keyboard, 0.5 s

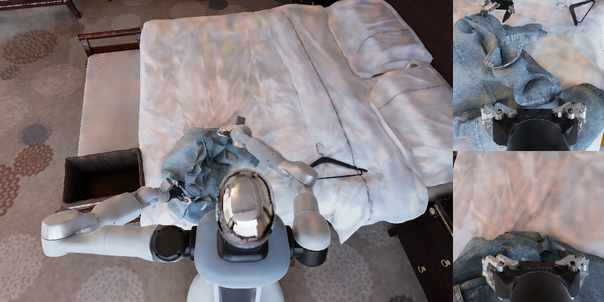R -15 1315 905, -26 80 54, 94 34 -5, 101. L -195 1299 556, 52 74 43, 63 1 -78, 101. Camera 1417, -1 86 52, 100 1 0

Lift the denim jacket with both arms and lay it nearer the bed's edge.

R> a7 f22 w14 L> d14 f20 w11
